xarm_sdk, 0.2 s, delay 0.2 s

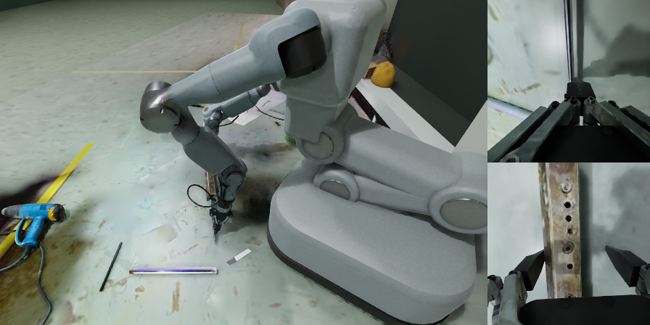R 562 -90 16, 22 -9 -97, -71 -69 -10, 82. L 211 305 17, 10 32 -94, -73 -62 -29, 0. Camera -209 740 877, 42 -65 -63, -84 -55 0
right.set_servo_cartesian([561.7, -89.9, 15.6, -174.4, -12.8, -47.1])
right.set_gripper_position(689)
left.set_servo_cartesian([211.4, 304.9, 17.4, -162.6, 9.9, -46.4])
left.set_gripper_position(0)

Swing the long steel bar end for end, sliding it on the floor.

right.set_servo_cartesian([544.1, -106.1, 9.9, -176.5, -9.8, -51.7])
right.set_gripper_position(664)
left.set_servo_cartesian([251.0, 335.3, 20.0, -160.2, 9.6, -50.0])
